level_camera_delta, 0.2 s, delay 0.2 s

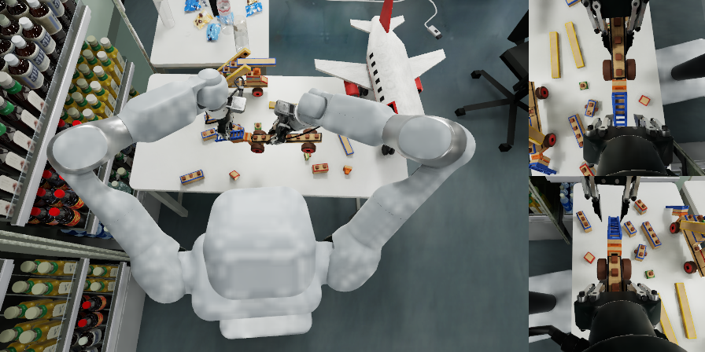R 6 1004 482, -45 89 8, 13 -2 99, 31. L -132 982 493, 5 100 2, -16 3 -99, 41. Camera 1216, -1 95 32, 100 1 0

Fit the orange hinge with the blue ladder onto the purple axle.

R467549523499491512469 L497500501500500501500
